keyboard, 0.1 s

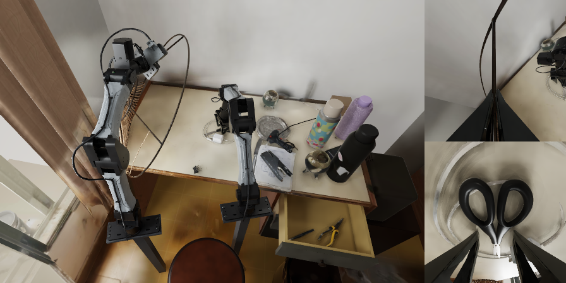R 52 955 863, -17 98 -7, 37 0 -93, 55. L -210 533 848, 43 26 86, 62 61 -50, 6. Camera 969, 0 78 63, 100 0 0

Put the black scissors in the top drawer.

L> x6
